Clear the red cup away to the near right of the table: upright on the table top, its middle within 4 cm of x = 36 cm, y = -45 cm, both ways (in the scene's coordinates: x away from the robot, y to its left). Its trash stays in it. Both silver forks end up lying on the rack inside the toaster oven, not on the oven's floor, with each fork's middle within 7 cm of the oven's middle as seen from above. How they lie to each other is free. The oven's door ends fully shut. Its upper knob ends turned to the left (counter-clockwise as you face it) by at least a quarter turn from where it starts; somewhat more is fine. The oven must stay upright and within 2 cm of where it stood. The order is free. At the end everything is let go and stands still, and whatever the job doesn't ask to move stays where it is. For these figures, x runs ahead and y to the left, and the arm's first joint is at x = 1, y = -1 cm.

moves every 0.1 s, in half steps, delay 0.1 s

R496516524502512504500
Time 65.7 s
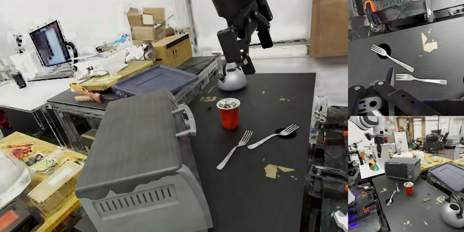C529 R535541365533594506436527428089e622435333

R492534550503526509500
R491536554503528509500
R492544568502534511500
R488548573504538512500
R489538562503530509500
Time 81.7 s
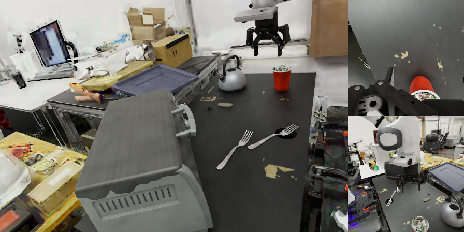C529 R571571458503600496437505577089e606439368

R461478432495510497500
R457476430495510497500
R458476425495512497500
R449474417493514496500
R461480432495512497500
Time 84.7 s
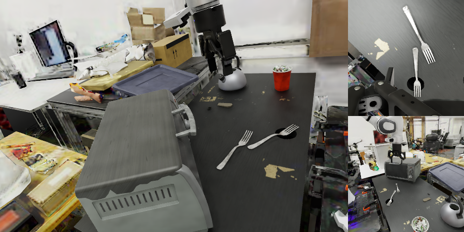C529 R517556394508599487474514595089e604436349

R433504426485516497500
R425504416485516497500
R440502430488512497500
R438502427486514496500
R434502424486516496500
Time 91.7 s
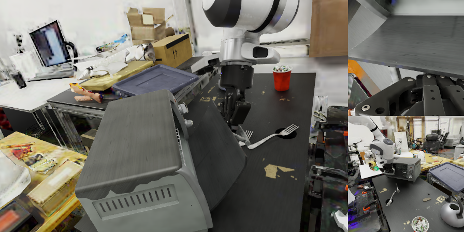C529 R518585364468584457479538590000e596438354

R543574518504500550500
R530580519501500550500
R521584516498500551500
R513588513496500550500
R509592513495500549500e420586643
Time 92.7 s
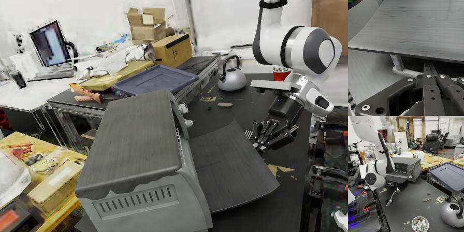C529 R531604368431559459465522591000e586449377

R546492499497496498500
R545492496495496497500
R544492495495496497500
R539494494495496497500
R538494493496496495500
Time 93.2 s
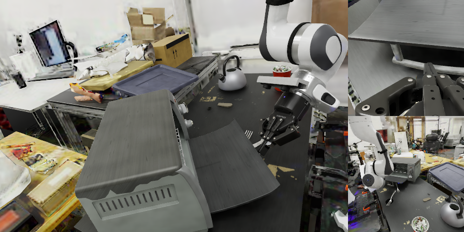C529 R536603370431559459465522591000e589448378

R538494493496498495500
R534494491495498497500
R530496491495498497500
R525496490495498497500
R521498490495496497500
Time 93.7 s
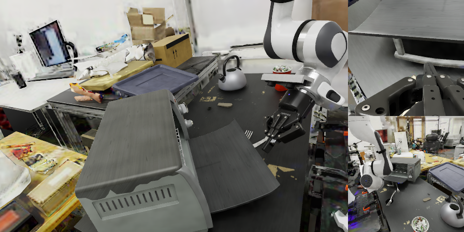C529 R538602371430559459465522591000e590447377

R519500489496496495500
R519500489496496495500
R519500489496496495500
R517500492
R512500496
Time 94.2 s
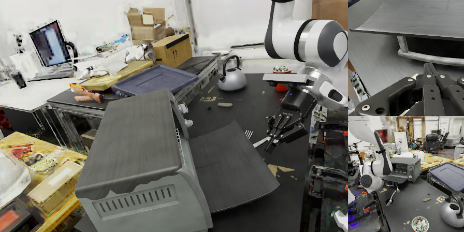C529 R540602369432559457463523590000e591447377

R506500499
hold
hold
hold
hold
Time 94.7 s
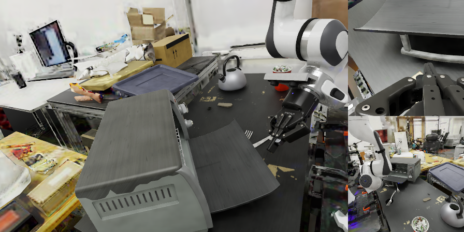C529 R541602369432559457464524590000e592446377

hold
R513506528503494507536
R527506553505488515536
R529506569505486518533
R530510586505486525524
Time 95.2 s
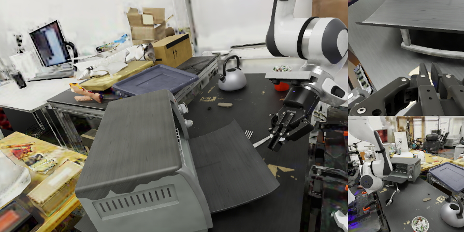C529 R544601374433559454459522589021e593447379

R530516586505484529515
R527520577503484528507
R528524578503482528500
R528524575503480528500
R524524573502480527500
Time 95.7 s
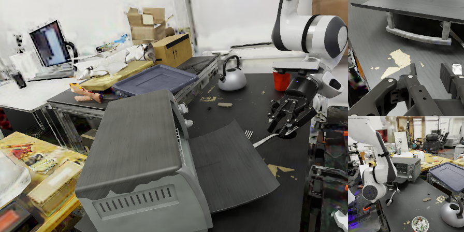C529 R552601388431552450448512585037e597451388

R513522554500486522500
R511522545500488519500
R508518536500488519500
R509516534500488519500
R507514533501490517500
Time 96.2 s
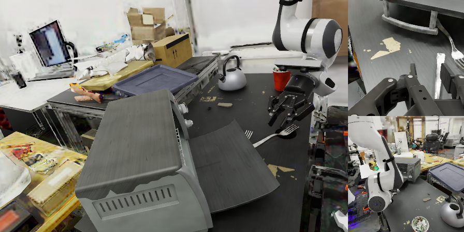C529 R555602397431547445441507581037e598457396

R508514529501492517500
R506512523500492514500
R506512520500494514500
R506510520500494514500
R506510520500494514500
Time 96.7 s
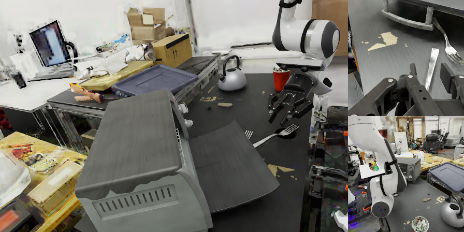C529 R557603401431545444438503579037e599460399

R504510517499494513500
R500510512498496511500
R498510506498496511500
R498510503498496511500
R496508502498496511500
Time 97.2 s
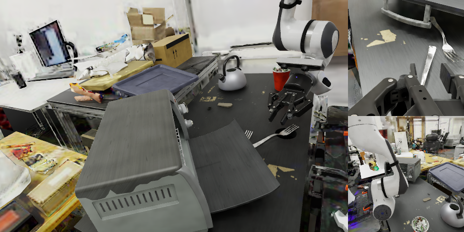C529 R558603403431544443437502578037e599461401

R496508502499498509500
R498508503498498506500
R499508502
R499504502
hold
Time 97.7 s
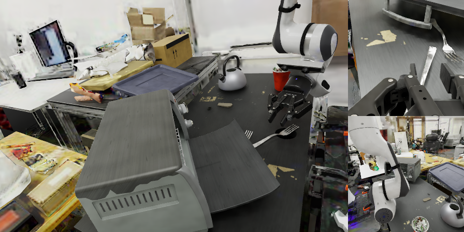C529 R558605403430541441436501577037e598463403

hold
R499496502
R499496502
R500496500
R500496500
R498496499
R498496499
R498496499
R498496499
R498496499
R498496499
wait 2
R500498496
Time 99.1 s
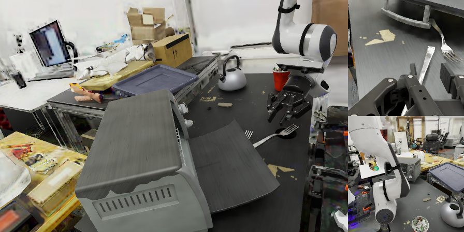C529 R558604404430541442436500577037e598464403

hold
hold
hold
hold
hold
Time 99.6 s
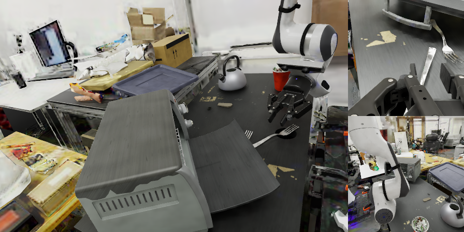C529 R558604403430541442436501577037e598464403

hold
R488514492500502500500
R478524486
R476526485
R474538485
R475546487
R477548488503502499500
R482544491
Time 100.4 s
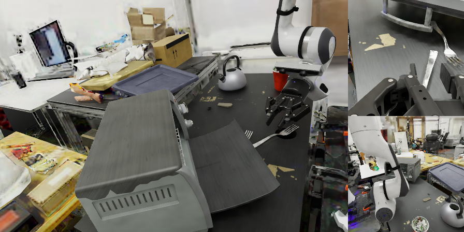C529 R554606400429540442437502578037e597465403

R486544496
R488542500
R489544502506500502500
R488546504506500502500
R486546503506500502500
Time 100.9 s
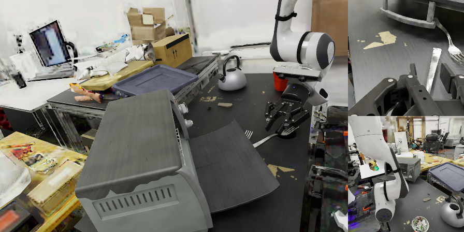C529 R554609399429540442438503578037e596467405

R487542506
R488536507
R488532507
R490528508
R490528508
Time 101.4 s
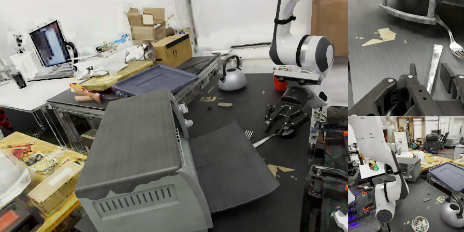C529 R553611399429540442438502578037e595469406

R492524505
R494518501
R497510501
hold
hold
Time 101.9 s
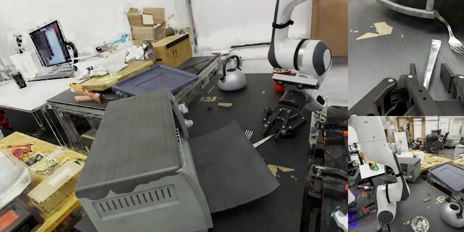C529 R552614399429540443437500578037e595471407

hold
R502500501500500500464
R502498501500500500464
R502498501500500500466
R502500501500500500476
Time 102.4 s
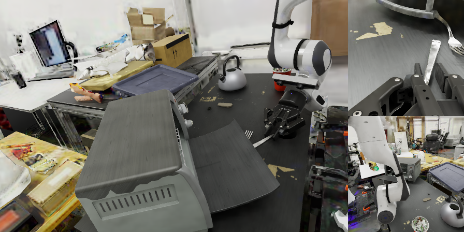C529 R552614399429540443437500578015e595471407

R502500501500500500486
R501500503501500498491
R500458504500504500491
R500414504499508502491
R496372502497510505491
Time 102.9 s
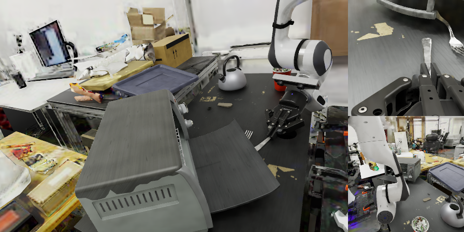C529 R552613399428540443438500578009e595468405

R492334502496514507492
R496356495494512506492
R477360473494512506492
R457368453491514506492
R436392437491512506492
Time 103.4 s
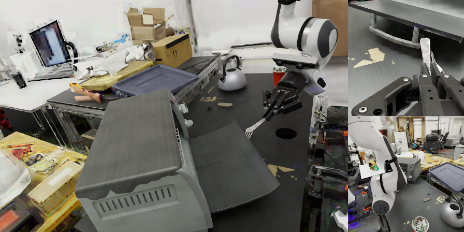C529 R548594401423538448444498583008e599456395

R421414430491512506492
R421436430492508505492
R422454433493508503492
R426466438494508501492
R428472442494508501492
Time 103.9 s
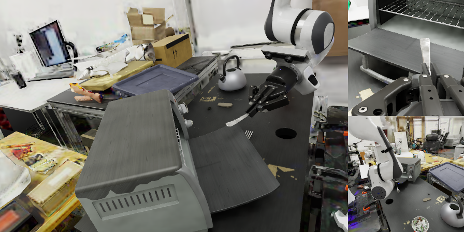C529 R532585391419533452449498586008e597450386

R428474442494508501492
R427474443497508501492
R432476447497508501492
R455476459
R465476466
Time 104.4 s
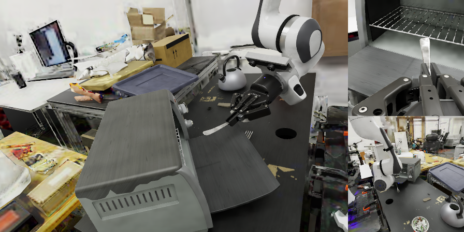C529 R516584382416531455452500588008e592449383

R472478473499504502492
R473478475
R476478475
R482480476
R484482480500502500492
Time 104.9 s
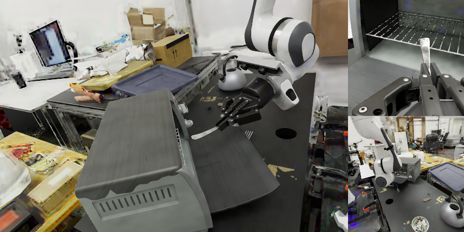C529 R510583378415530456454501589008e589449381

R486482484
R488482485
R488482485
R488482485502502501492
R493482488
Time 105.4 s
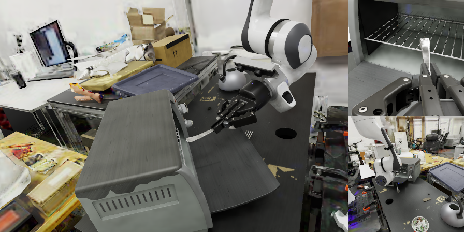C529 R507583377415529457455501589008e588449380

R498484492
R502484494
R503484495
R503484495
R503484495
R506484494
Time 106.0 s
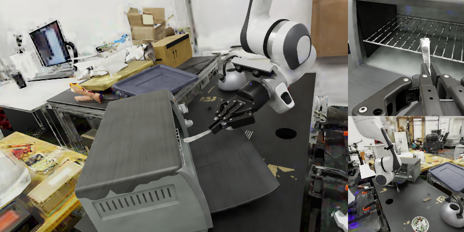C529 R506582376414529457456501590008e588449379

R506488494
R506492494
R504496498
hold
hold
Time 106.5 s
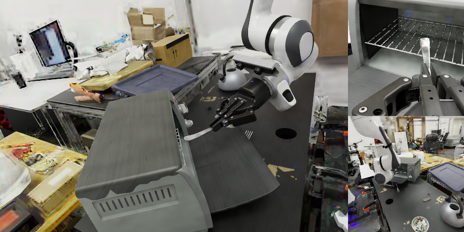C529 R507580375414529458455499590008e589447377

hold
hold
R469504499
R438506496
R416510494
R398514492
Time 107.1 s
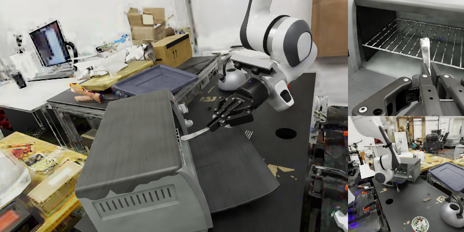C529 R502580375414529459456499590008e588448377

R393520493
R393524496496496500492
R394526498496496500492
R392528502
R394528503
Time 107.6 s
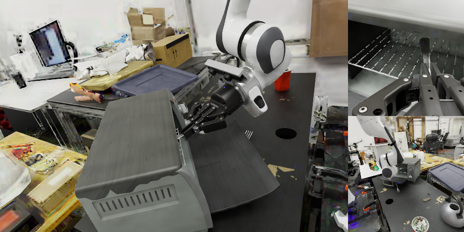C529 R484580372415529457454498589008e581451377

R399530502
R408530503
R420530503
R432528506
R450526508
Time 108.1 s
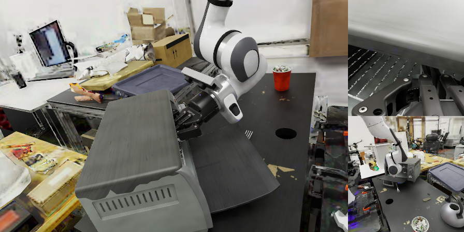C529 R470582371415529456454499589008e574456378

R457526508
R462528507
R465526506
R466526504
R469526504
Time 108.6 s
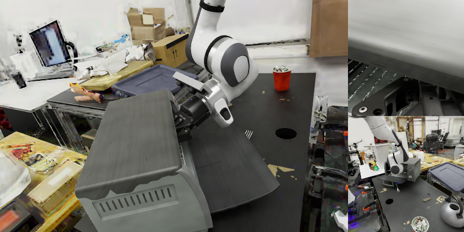C529 R465583371415529456454499589008e571459379

R469526504
R469526504
R473524504
R480522506
R483518508
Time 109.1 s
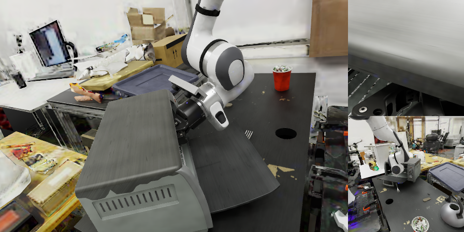C529 R462585370415529456454499589008e569461380

R487518509
R488514507
R492512505
R496506502
R500504500
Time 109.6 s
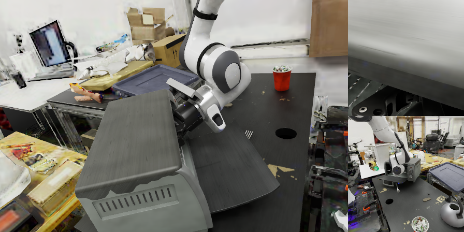C529 R460586371415529457455500589008e568463381

R503504499
R506504499
R506504499
R506504499499498497526
R506504499499498497526
R506504499501498498525
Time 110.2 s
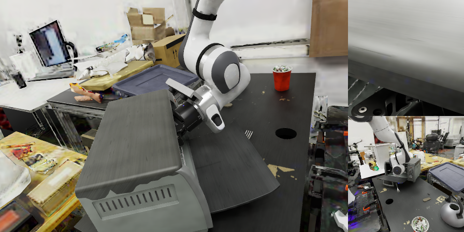C529 R460587371415529457455501589019e568463381

R503498499500498500516
R500494500502498501507
R500492500
R500492500
R500492500
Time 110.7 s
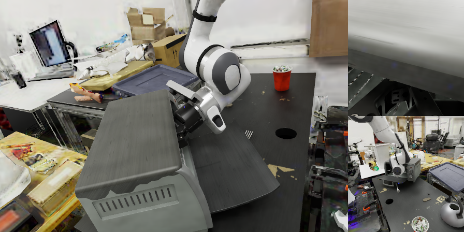C529 R460588371415530456454501589035e567463381

R500492500
R500492500
R501494498
R503494499
R529484502
R557472508
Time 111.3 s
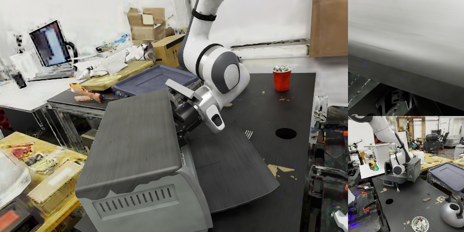C529 R460587371415530456454500589035e569462381

R568468508
R586464508
R598466506
R609468504493502503500
R587474501495502504500
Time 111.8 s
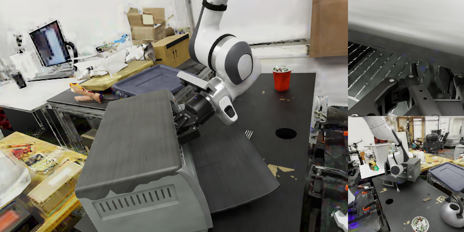C529 R473584373416531456454500589035e574457379

R587476501496500502500
R590476501
R599476505
R581478504500500504500
R581480514503498502500
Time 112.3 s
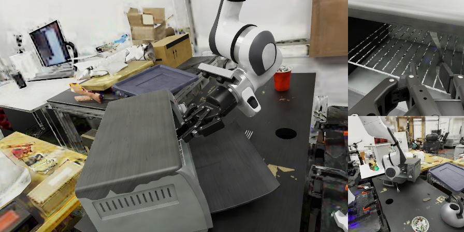C529 R488582375417532455453502588035e581451378

R584482521507494497500
R593484526508492495500
R571484522505494496500
R571486529506494494500
R574490533506490490500
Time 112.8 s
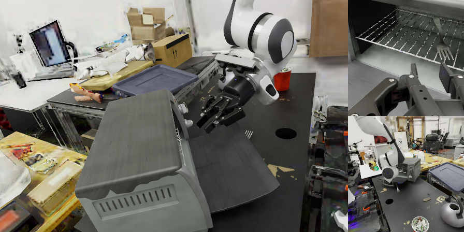C529 R502582380420538453449499586035e588447376

R581496540510488485500
R564496537508492488500
R565498539510492485500
R572502539511490483500
R581506545512488482500
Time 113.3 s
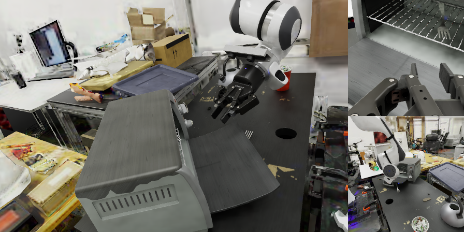C529 R514582388428548449442498581035e593445374

R562502537510492488500
R564504541511492486500
R567508543513490484500
R577510550512488482500
R557506541509492487500
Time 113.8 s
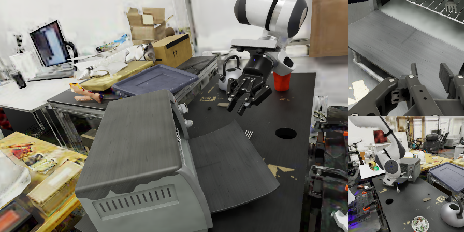C529 R528583396439560449435499576035e597443373

R547526542508492488500
R539550539510492488500
R537568538509490487500
R527562529505492489500
R514566523502494494500
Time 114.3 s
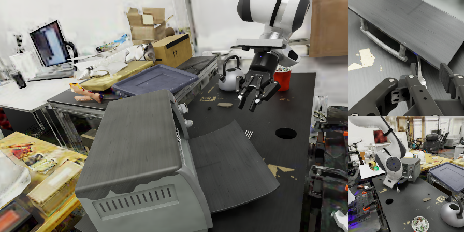C529 R536589403447569450431499573035e597444375

R505566518499494497500
R500564514
R498560511500494500500
R496554509
R495546508
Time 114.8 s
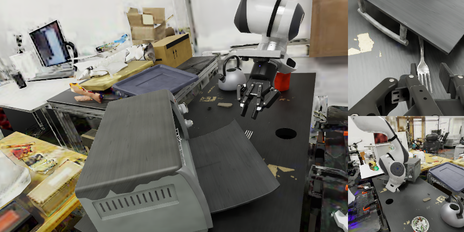C529 R537597405450570449430502571035e593448381

R494540506502496501500
R492538505
R491536503
R489536502
R490532501
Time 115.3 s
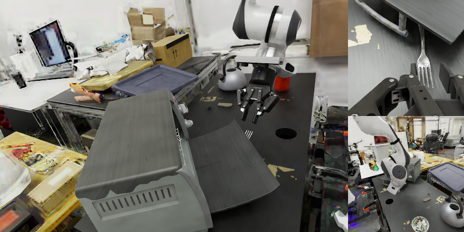C529 R538601406451571449429502571035e591450384

R488526500
R488522500
R488518500
R488516500
R489516498
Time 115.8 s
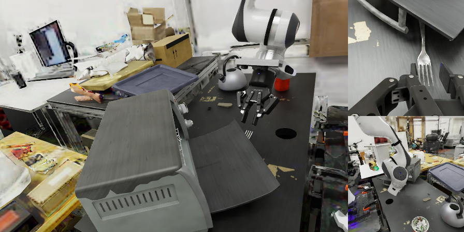C529 R538602406452571449429502570035e590452385

R489514498
R493510500
R496506502
R500500504
R501496506
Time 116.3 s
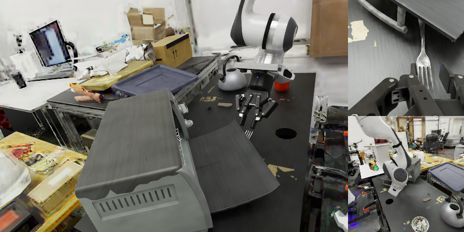C529 R536605405451571449428501570035e589453387

R501494503
R500494500
R499496497
R500496496
R500496496
R499496497
R501496498
R501496498
R501496498
R501496498
R501496498
R501496498
R502496497
R502498497
R502498497
R503498495
R502498497
hold
